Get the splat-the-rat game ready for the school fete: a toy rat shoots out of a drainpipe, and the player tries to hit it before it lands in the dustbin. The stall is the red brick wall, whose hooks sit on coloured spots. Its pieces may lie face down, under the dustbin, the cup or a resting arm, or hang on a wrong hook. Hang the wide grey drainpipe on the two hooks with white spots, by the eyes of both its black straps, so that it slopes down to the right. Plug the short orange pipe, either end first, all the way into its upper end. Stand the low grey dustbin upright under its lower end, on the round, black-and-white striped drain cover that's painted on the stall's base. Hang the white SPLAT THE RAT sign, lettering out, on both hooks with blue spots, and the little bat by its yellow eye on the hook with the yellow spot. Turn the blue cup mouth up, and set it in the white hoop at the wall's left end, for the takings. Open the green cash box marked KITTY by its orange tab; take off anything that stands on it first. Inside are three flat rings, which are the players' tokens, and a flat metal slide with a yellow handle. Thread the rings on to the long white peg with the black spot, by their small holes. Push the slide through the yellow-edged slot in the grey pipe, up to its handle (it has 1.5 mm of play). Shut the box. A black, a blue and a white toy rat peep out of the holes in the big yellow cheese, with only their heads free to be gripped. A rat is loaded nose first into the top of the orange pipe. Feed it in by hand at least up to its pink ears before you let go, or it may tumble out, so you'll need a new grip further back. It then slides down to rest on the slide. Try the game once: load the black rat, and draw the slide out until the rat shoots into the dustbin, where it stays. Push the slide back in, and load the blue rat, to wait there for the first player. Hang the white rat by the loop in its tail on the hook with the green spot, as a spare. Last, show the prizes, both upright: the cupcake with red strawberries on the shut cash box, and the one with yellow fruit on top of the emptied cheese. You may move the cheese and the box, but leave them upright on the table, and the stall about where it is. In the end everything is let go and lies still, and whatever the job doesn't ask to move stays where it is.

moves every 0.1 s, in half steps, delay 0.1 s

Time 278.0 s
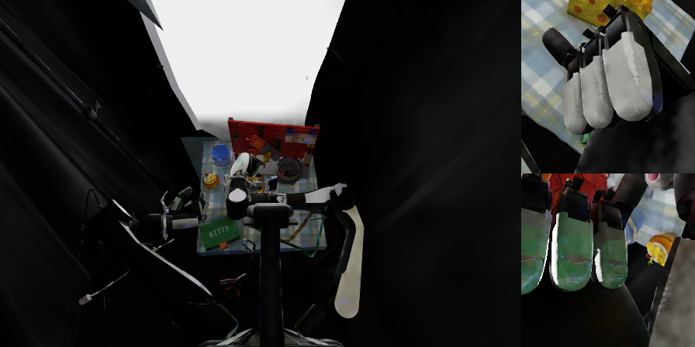C562 R498722364515599505522502403019 L442729354513551585593523471032

R519488495496518535490 L563492489480490466507
R519490495496518535490 L563492489480490466506
R522492494496518535490 L563494489478490465507
R520496493496518535490 L562494491478490465506
R522500494496518535490 L562492491478492465507
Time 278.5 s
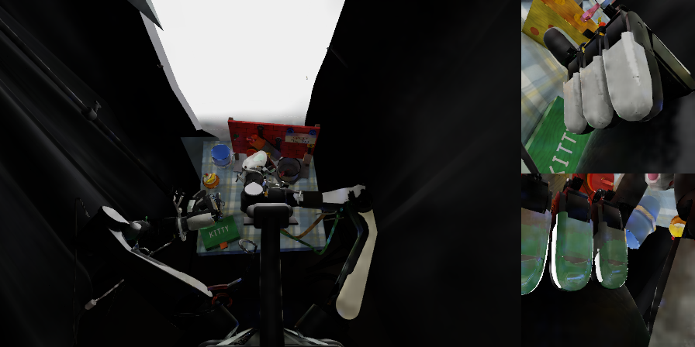C562 R502722362485599500505501400019 L456727352522561576597491479035

R522502494496518535490 L563492489478492465507
R523502492494518534490 L562492491478490465507
R523504492495518533490 L564494492478490465507
R523506492497520533490 L565494490475492466507
R524506490496520535490 L565494490475494466507
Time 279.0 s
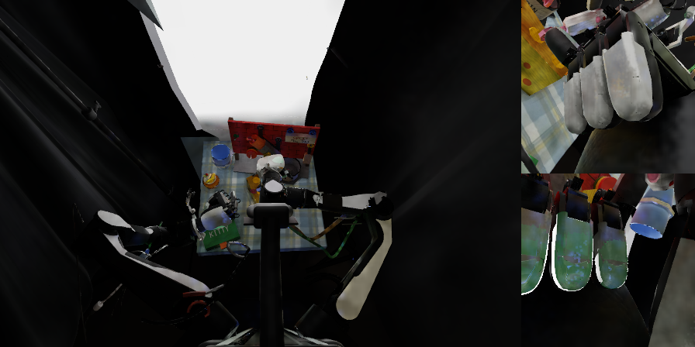C562 R506724360455589500489494401019 L470725350534567566592461492038

R525508491494518534490 L562492491475492466507
R525508491495518533490 L562494491476492464506
R525510491495520533490 L565494490476492464505
R524510488494520534490 L565496490475494466505
R526510489493518534490 L564494492473494465505
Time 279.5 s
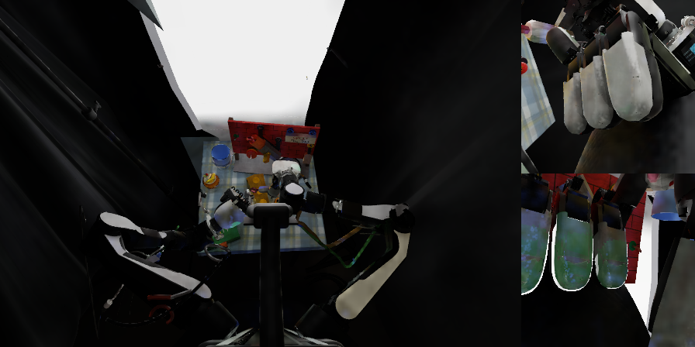C562 R510726357430572506475483405019 L484724349548567556577437509040

R526508489493518532490 L563496494473494465505
R525508491495520533490 L563496494473494465505
R524508488495520533490 L563498494473494465505
R524510488494518530490 L561500495475494466500
R522506489494516526490 L555504497477496471500
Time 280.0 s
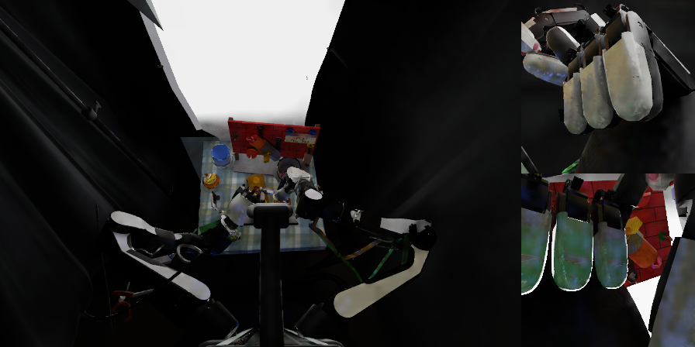C562 R514729355414549515466468412019 L497723349562563546556423529041

R516504492496512520490 L544504499483498478500
R515504491495512522490 L534506501488498482500
R513504490495512522490 L527506503489496485500
R513504490496510520490 L522508505489498489500
R512502492497510518490 L514502502496500494500
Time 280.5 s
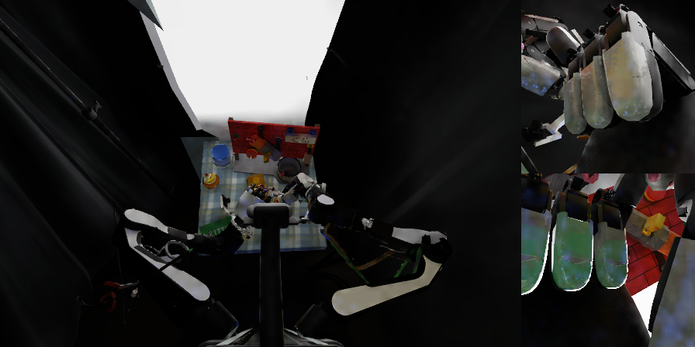C562 R518731353408531525463456418019 L505725349571558540542419541041

R513502490496510520490 L504500502
R513502490496510520490
R511502489497510518490
R510502491496508516490
R503500493498502510490
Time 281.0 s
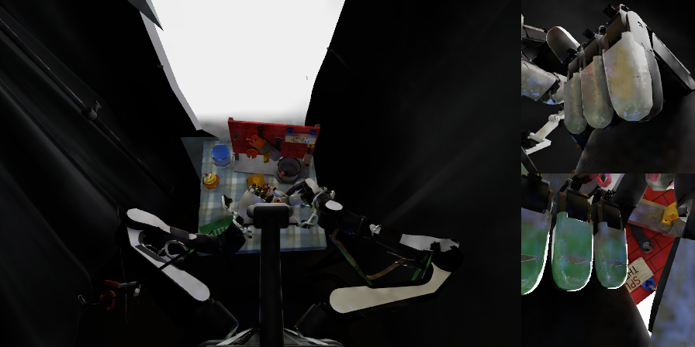C562 R521732351407517534463446425019 L506725349572557539541419542041

R500498496
R496496498
R494496498
R493496497
R493496497
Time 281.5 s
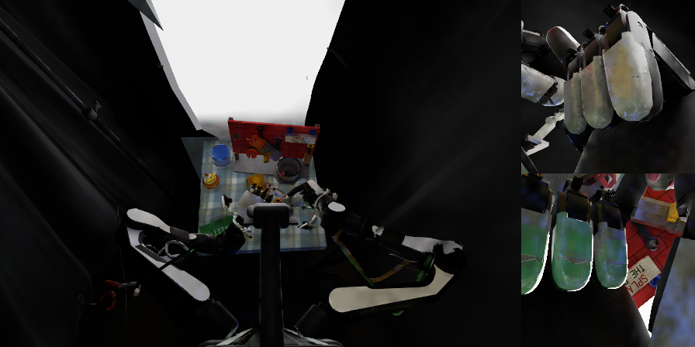C562 R522732351407514535464444426019 L506725349572557540541419542041

R494498498
R496500498
hold
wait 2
L514504508493500501500
L525510517488500504500
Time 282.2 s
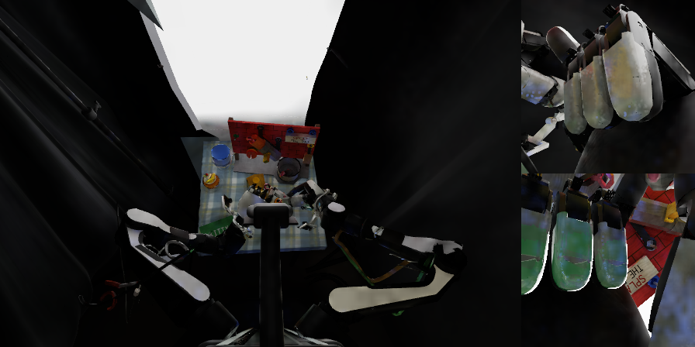C562 R522732351407514534464444425019 L506725350572557539541419542041

L523506514492502503500
L520508508
L517512507
L518514508
L514508503
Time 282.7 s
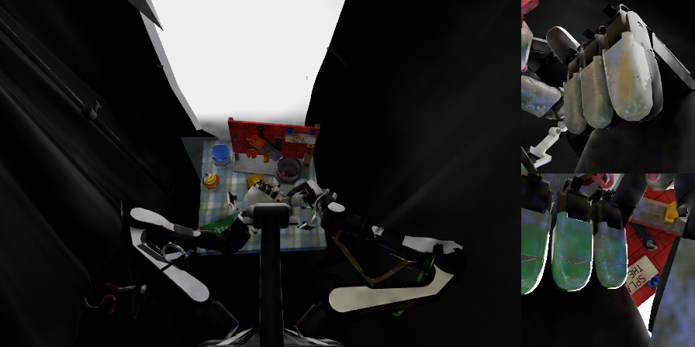C562 R522732351407514534464444425019 L510727353571560537542422545041

L512506503
L512508503
L513510505
L515510506
L511508505
